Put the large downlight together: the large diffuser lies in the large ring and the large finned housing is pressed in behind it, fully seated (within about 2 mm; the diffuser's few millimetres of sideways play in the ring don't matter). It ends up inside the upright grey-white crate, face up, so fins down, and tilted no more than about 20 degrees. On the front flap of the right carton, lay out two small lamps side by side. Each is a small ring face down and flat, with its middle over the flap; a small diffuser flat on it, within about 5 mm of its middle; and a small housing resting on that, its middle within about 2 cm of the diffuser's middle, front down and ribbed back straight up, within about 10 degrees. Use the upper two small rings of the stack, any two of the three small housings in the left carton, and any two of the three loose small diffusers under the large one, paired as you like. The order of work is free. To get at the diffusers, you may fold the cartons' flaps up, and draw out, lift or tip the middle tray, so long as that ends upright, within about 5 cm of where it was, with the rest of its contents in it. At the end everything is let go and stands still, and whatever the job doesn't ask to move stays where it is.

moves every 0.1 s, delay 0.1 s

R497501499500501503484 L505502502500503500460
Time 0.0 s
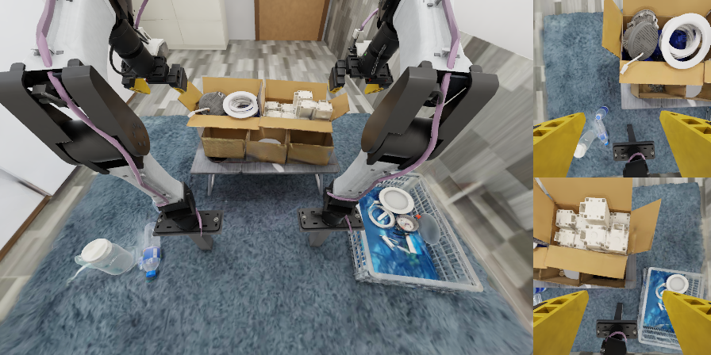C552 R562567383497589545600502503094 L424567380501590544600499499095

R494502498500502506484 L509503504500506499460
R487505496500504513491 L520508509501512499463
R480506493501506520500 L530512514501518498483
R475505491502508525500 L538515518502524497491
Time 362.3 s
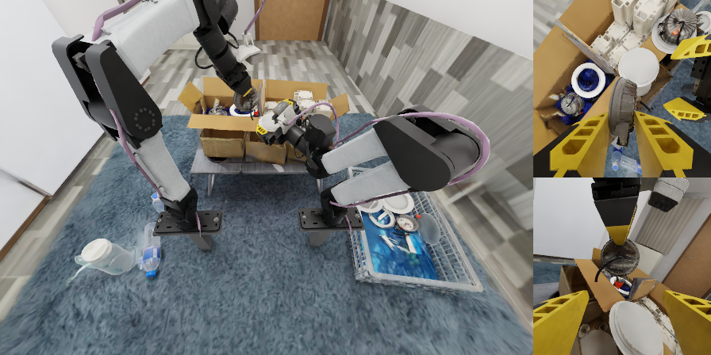C552 R499583381431482570569454556094 L481571391533588534560508420029

R490475501510502505500 L500479496506501496490
R491479501508502504500 L500479496506501496490
R493482501507502504500 L500479496507501496490
R495482500507502504500 L500479496507501496490
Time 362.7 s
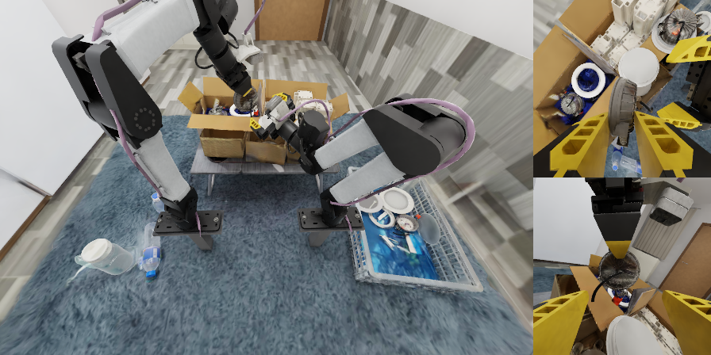C552 R495579383432478570570453553094 L481571391533588534560508420029

R498483499507501504500 L500479496506501496490
R498483499507501503500 L500479496506501496490
R496483499507501503500 L500479496506501496490
R495483498507500503500 L500479496506501496490
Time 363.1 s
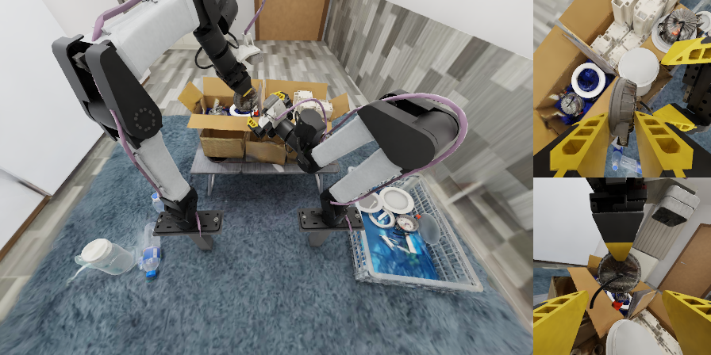C552 R493579384433478571571452552094 L481571391533588534560508420029

R496485498506500503500 L500479496506501496490
R499485497506500504500 L500480497506501496490
R500484496506500504500 L500483498506501496490
R501485496506500504500 L500489499504501498490
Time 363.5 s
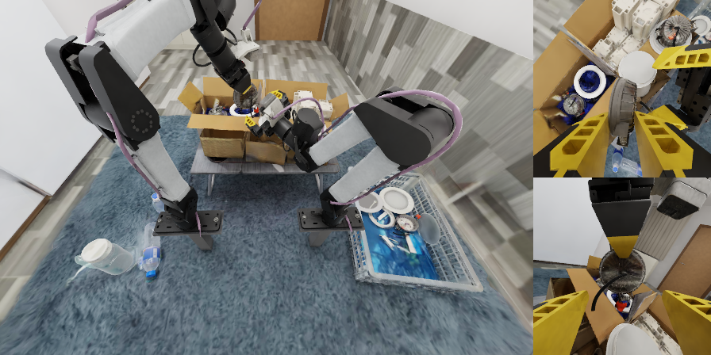C552 R491578385433478571571452552094 L481568390535586537560509420029

R501484495506500504500 L501495501
R501485495506500504500 L501498503
R501485495506500503500 L501499503
R501485496506500503500 L501499503
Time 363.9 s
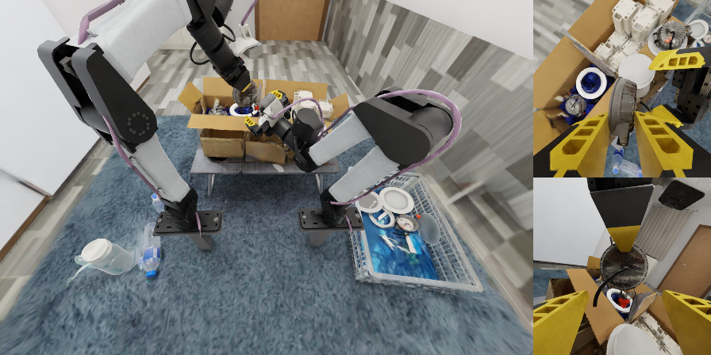C552 R491578385433477571571452552094 L480566389536585538560510420029

R501485496505500503500 L501499503
R501486496505499503500 L501499503
R501486496505499503500 L501499503
R501487495505499503500 L501499503
R501487495505499503500 L501499503
R501487495505499503500 L501499503
R501486495505499503500 L501499503
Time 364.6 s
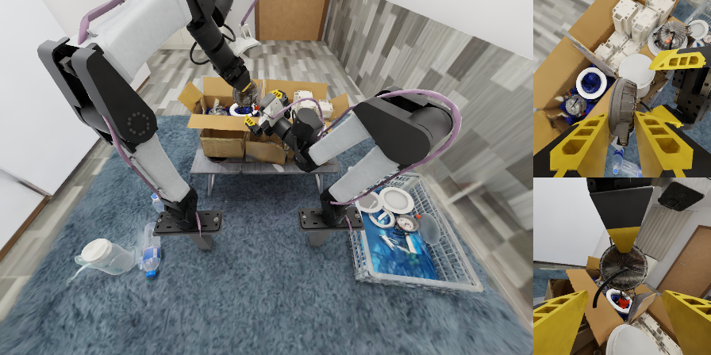C552 R491578385433477571571452551094 L481566389537585538560510420029

R501487495505499503500 L500499502
R501487495505499503500
R501487495505499503500
R501488495505499503500
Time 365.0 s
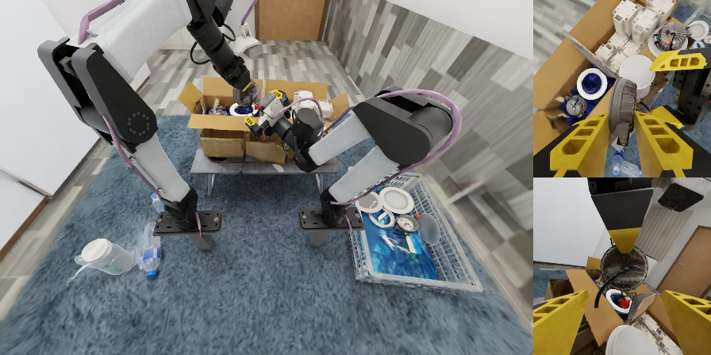C552 R491578385433476571571452551094 L481566390537585539560510420029

R501488496505499503500
R501489496504499502500
R501490496504499502500
R501490496504499502500
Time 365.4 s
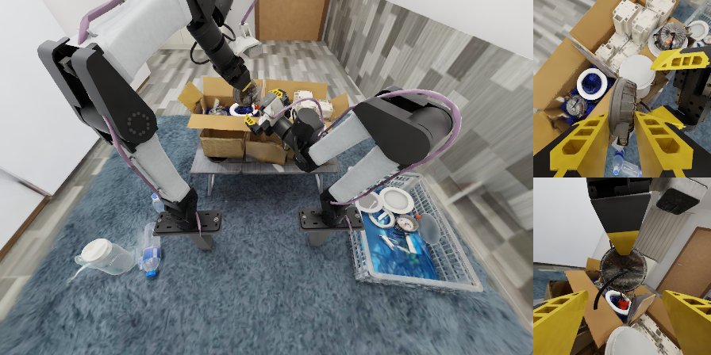C552 R491577384434475570572452551094 L481566390537585539559511420029

R501490496504499502500
R501490496504499502500
R501490496504499502500
R501490496504499502500
R500491496503499502500
R500492497503499501500
R500494497
R500496498
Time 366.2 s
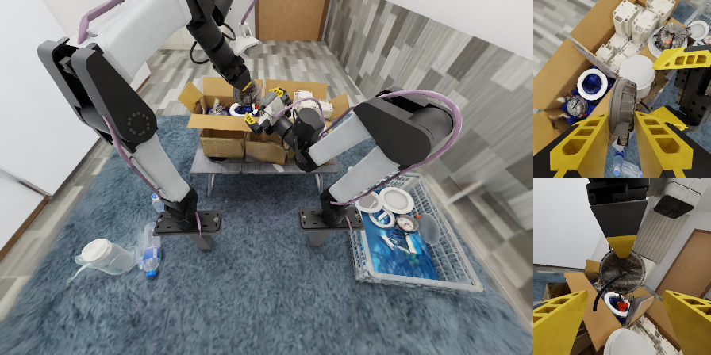C552 R492575384434473570572452550094 L481566390537584539559511420029

R500496498
R500497498
R500497498
R496495501502499500500
R491492503504498498500
R484488507506497497500
R479490510506496495500
